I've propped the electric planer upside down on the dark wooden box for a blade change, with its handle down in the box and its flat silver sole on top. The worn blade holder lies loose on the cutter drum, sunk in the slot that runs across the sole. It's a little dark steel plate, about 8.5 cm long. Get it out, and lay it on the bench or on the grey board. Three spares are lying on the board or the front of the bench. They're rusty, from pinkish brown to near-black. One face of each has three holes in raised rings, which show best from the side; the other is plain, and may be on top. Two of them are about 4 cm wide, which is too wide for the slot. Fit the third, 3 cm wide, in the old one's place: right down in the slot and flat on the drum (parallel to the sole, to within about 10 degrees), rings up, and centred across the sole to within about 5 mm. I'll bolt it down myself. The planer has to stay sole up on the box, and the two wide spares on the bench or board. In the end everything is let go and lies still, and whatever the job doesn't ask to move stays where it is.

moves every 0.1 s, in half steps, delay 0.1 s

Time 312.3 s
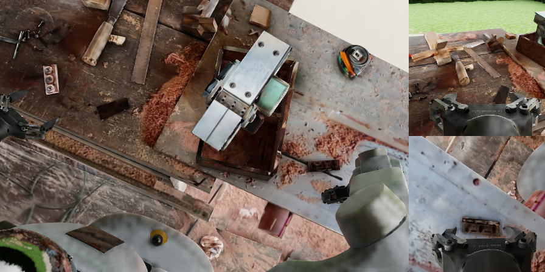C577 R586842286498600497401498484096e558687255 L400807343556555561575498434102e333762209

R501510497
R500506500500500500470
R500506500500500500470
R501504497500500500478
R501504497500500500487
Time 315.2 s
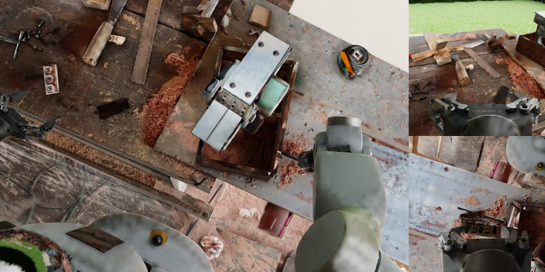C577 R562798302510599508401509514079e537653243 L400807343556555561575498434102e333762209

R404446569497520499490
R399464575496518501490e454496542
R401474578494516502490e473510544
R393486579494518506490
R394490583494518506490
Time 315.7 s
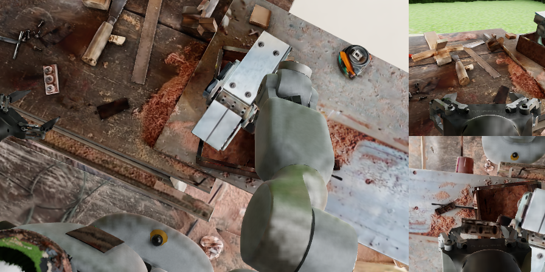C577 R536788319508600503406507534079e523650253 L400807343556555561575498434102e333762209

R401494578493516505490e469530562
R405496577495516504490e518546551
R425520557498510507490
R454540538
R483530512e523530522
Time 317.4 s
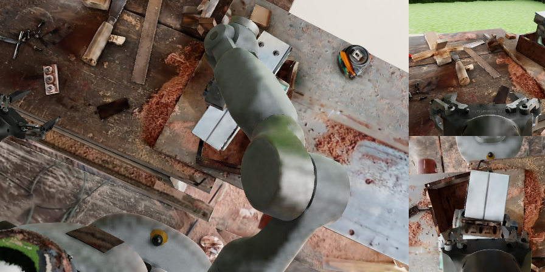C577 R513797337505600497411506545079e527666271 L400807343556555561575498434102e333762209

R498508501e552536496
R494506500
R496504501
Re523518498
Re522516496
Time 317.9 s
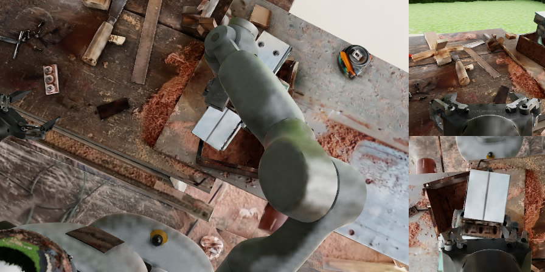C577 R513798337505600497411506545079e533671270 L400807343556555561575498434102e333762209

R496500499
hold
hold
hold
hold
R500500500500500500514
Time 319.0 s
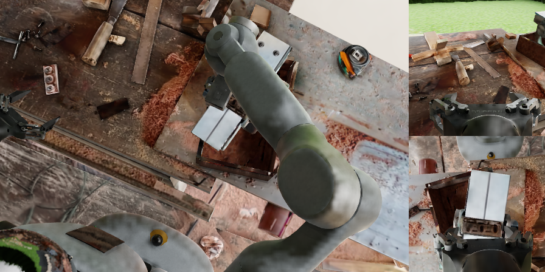C577 R513796336505600496411506545089e540675268 L400807343556555561575498434102e333762209

R495444504e518498481
R497444503e525506480
R492464503
R497476503
R501486502
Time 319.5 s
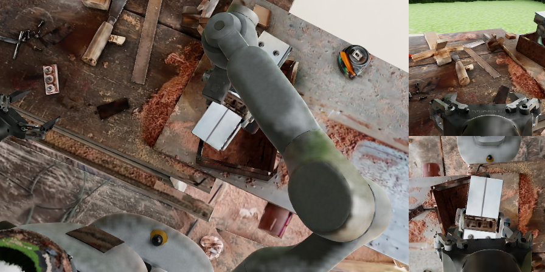C577 R511784336504600496411506545089e543674265 L400807343556555561575498434102e333762209

R501492504e509508497
Re508510499
hold
hold
hold
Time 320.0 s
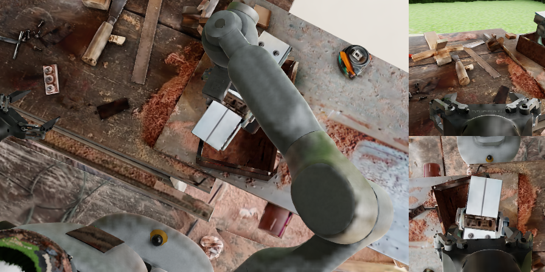C577 R511783336504600497411506545089e544675264 L400807343556555561575498434102e333762209

hold
hold
hold
hold
hold
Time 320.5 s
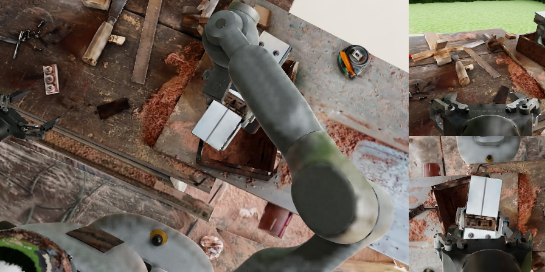C577 R512783336504600497411505545089e544675264 L400807343556555561575498434102e333762209

hold
hold
hold
hold
hold
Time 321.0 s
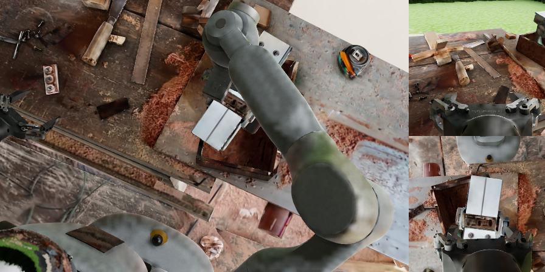C577 R512783336504600497411505545089e544675264 L400807343556555561575498434102e333762209

done
